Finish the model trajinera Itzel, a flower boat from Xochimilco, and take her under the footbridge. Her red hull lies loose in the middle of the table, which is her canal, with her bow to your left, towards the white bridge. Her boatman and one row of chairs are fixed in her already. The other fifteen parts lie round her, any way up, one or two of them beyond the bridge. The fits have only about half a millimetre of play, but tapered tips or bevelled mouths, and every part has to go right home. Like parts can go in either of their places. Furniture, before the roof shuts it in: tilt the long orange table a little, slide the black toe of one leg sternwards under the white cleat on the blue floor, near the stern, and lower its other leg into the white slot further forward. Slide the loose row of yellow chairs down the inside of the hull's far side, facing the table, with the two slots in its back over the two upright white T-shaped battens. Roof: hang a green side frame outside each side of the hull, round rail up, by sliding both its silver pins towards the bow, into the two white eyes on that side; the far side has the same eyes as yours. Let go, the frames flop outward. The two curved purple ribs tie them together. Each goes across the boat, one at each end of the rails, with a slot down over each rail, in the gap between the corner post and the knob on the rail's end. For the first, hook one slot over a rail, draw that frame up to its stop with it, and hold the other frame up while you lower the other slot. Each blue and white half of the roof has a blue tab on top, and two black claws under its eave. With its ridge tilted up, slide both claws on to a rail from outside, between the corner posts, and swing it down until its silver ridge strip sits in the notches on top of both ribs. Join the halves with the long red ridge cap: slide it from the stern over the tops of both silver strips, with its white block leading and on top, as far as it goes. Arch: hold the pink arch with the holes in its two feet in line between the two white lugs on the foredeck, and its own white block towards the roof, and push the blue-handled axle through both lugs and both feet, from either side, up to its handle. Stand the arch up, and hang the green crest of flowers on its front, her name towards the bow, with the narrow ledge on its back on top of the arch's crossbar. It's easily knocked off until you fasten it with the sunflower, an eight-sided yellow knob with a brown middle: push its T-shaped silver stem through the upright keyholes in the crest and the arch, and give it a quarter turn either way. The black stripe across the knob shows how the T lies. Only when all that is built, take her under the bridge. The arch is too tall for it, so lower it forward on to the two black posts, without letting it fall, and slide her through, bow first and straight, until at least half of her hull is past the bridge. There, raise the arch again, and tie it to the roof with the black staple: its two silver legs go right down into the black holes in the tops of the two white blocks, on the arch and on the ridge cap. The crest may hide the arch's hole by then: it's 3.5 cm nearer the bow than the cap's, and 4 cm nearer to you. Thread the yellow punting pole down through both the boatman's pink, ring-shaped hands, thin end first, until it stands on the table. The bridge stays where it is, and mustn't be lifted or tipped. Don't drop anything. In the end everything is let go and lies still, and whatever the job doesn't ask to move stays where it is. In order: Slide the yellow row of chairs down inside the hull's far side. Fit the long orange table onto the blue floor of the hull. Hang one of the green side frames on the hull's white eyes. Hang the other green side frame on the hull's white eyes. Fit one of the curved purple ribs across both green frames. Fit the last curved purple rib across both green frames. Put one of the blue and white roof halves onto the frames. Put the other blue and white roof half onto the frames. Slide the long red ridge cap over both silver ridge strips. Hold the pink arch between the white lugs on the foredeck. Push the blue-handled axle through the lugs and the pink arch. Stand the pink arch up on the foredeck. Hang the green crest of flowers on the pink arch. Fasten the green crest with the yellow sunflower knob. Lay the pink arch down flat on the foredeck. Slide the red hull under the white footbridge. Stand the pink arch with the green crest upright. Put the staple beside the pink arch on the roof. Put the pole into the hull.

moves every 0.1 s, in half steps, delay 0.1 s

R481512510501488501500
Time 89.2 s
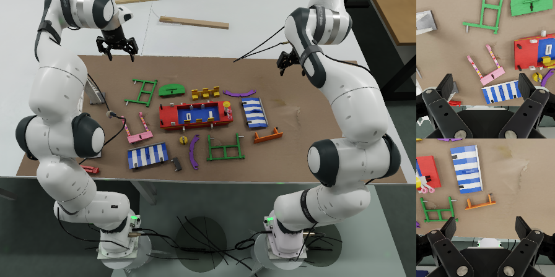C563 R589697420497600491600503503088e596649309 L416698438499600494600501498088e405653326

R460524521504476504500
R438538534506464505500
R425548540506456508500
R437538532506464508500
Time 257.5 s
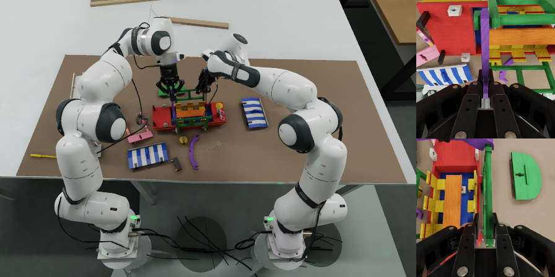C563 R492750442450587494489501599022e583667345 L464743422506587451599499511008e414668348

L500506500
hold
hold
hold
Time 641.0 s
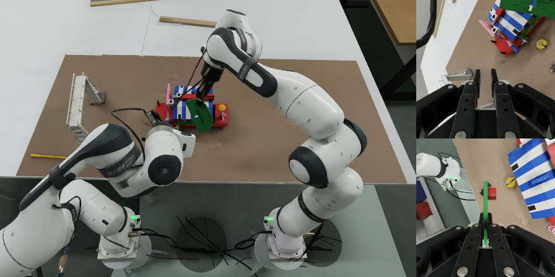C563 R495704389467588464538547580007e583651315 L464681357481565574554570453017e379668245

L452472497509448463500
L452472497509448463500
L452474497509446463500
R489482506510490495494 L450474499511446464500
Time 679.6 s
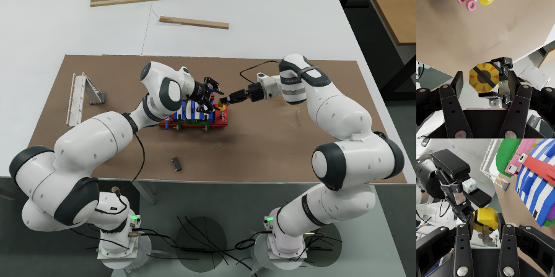C563 R518713399404518478507590543038e599648307 L519714400574566513523457587064e413647291

L496500496
L496500496
L496500496
L496500496501498501460
L496500496501498501460
L496502496501500501460
L494504498501500501460
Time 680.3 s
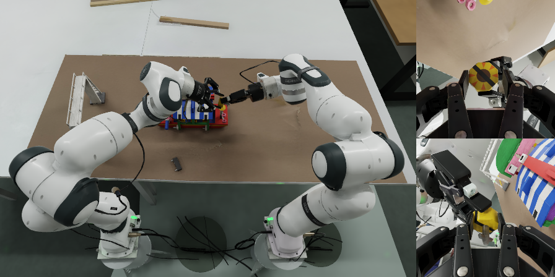C563 R518713399404518478507590543038e599648307 L519713400574566513523457587044e413648291

L494504500501500501462
L496504502501500501462
L496504502501500501462
L497504503
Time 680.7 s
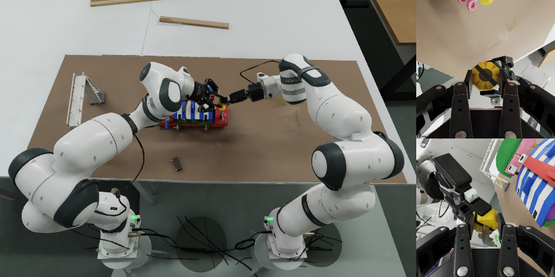C563 R518713399404518478507590543038e599648308 L519714399573566514523456587038e413648290

L497504503
L497502503
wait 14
R501500499499500499514
R501500499499500499514
R501500499499500499514
R500500500499500499510
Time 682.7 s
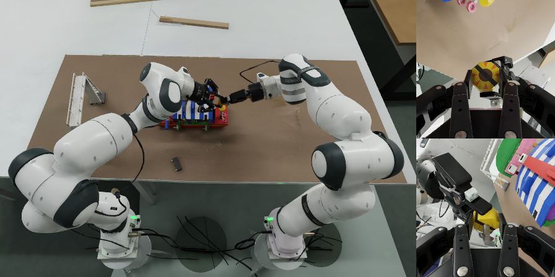C563 R518713398404518477507590543047e599648308 L518714400573567515523455586038e413648290

L509496490
L512496489496502496490
L512496489496502496490
L512496489496502496490
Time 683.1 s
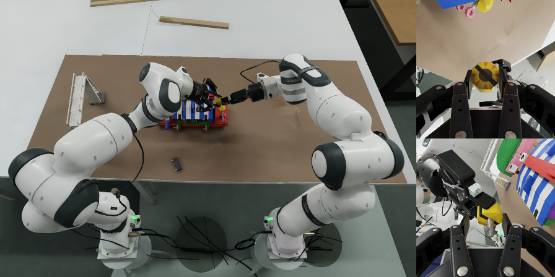C563 R518712398404518477507590542052e599648308 L517715401572567516523455586038e413648290

L512496489496502496490
L511494491
L508494494
R513498506 L505494497
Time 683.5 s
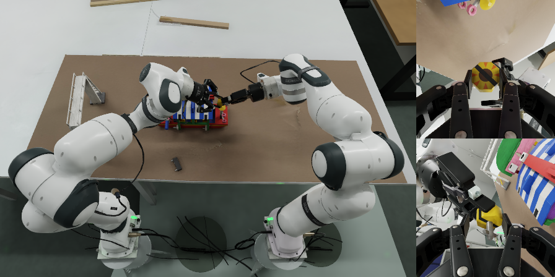C563 R518712398404518477507590542052e599648308 L518715400573567514524456586038e413648290

R529496510 L503494500
R543492514 L501494501
R555488516 L501496501
R559484515 L501496501
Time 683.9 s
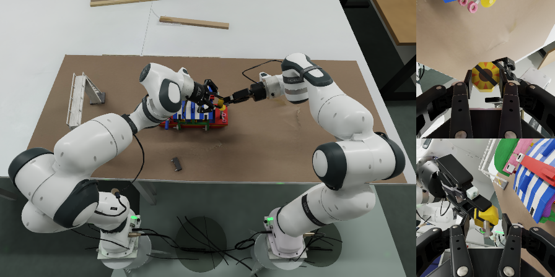C563 R521713399405520478509590543052e599648307 L519714399573567514523456587038e413648290

R560484513
R566484516
R573486517
R584496523 L485494492
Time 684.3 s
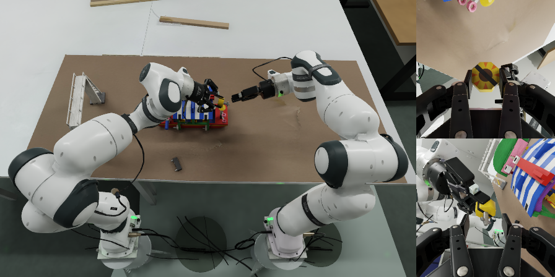C563 R530710401404520478509590543052e601648308 L519714399574566514523456587038e413648290

R591504530 L472488483503498500490
R593512534 L459482474
R590518537 L439474460507496501490
R587522537 L422472447510494501490
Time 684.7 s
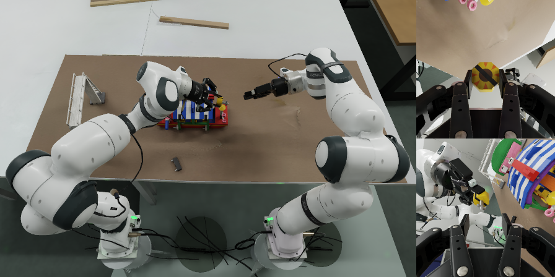C563 R543709404404519479509591541052e602649310 L517712399574565514522456587038e412648287

R586522536503494503500 L410472442511494502490
R573522532503494503500 L397476444513494501490
R564520530506494502500 L392482450513492501490
R557518526506494502500 L388486457513492501490
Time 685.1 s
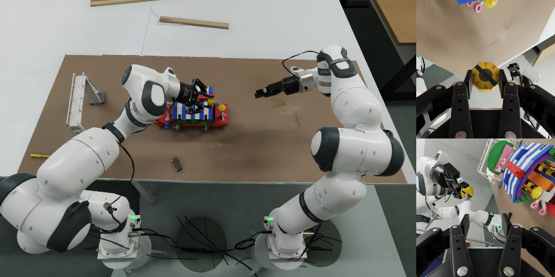C563 R555711408404519479509591540052e601650316 L506706393575564518520453586038e410650274

R539514519506494502500 L417496467510494501490
R525510514506494502500 L418500475509496502490
R513508509506494502500 L413504484509496502490
R510506506504494504500 L400504492510496501490
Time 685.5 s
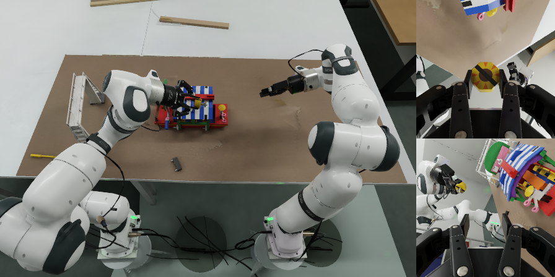C563 R560712410404519479509591541052e600652320 L494702390575562522517450585038e407653263

R509506505504496504500 L417508494509496502490
R509506505504496504500 L415512497509496505490
R509506505 L409514503510496506490
R506504505 L396516509510494506490
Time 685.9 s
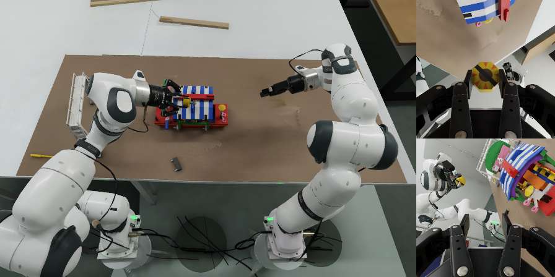C563 R561713410404519478508590542052e600652321 L483701390576559525514447584038e404656258

R502502504 L415516505509496508490
R499498504 L414518507509496508490
R496496502 L411520510509496508490
R496494502 L399520518509496508490
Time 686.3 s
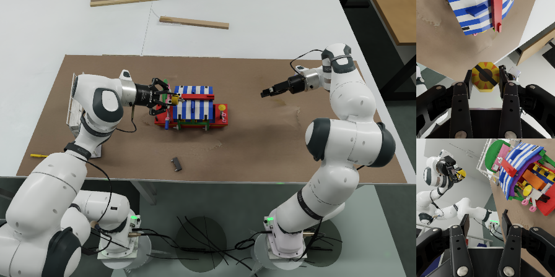C563 R562714411405519477507590543052e600653323 L472700393576558529511444582038e404657255

R497494500 L418520511506496508490
R497496500 L419524513506496508490
R497496500 L416526516507496507490
R497496500 L405530523509496508490
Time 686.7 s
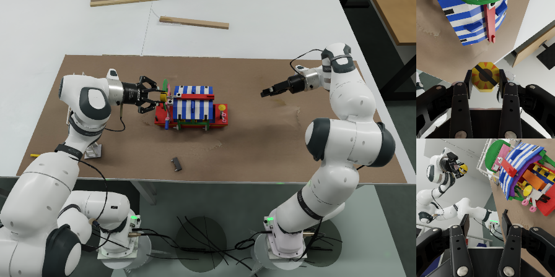C563 R561714411405519477507590543052e599653323 L461700396576556533508441580038e403657255

R497496500 L423528517506496508490
L426538523506496508490
L430546531507496507490
L420556542507496507490
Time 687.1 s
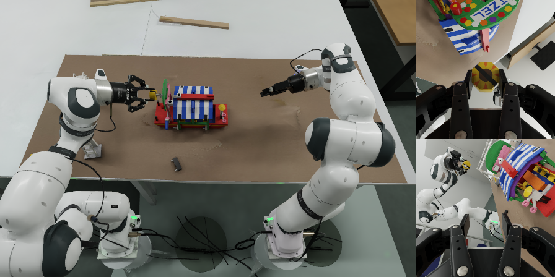C563 R561713411404518477507590543052e599653323 L450702399575554537506438578038e403657256

L435548534506496505490
L446558543506496505490
L455566551509494505490
L456576562510492504490
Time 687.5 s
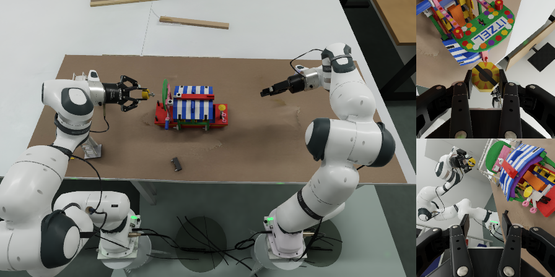C563 R561713411404518477507590543052e599653323 L442707404575553540505436576038e402654260

L466588566510492504490
L477594568507494504490
L487598566507494504490
L493574550506496505490
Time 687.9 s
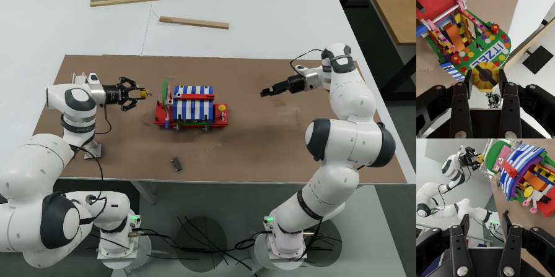C563 R561713411404518477507590543052e600653323 L437717412574550544502432574038e402651269

L497568548506496505490
L499560547507496504490
L500556548507496504490
L498548538504496504490
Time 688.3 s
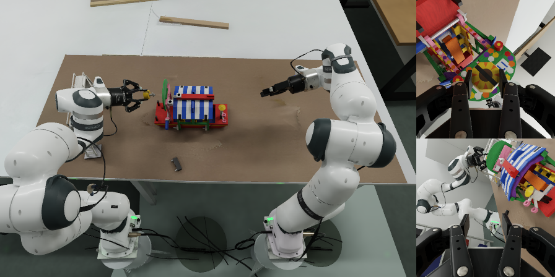C563 R561713410404518477507590543052e600653323 L438727418574549547500431572038e401648279

L502542534503496505490
L506536529503496505490
L509532524504498504490
L508530521503498505490
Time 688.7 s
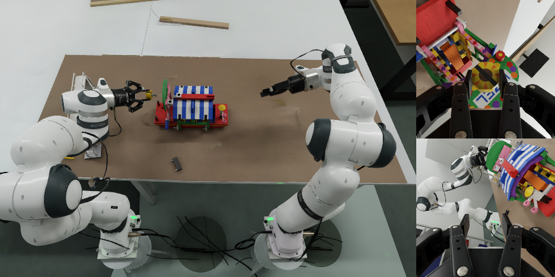C563 R561713410404518477507590543052e600653323 L439732422573548548499430571038e401647285

L504524517503498505490
L507520514502498507490
L509518511502498507490
L513518509502498507490
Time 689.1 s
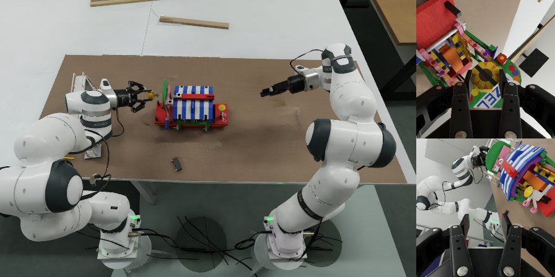C563 R561713411404518478507590543052e600653323 L441734423574547548499430571038e401647288

L515518508502498507490
L509518508502498507490
L505516507502498507490
L499514507502498507490
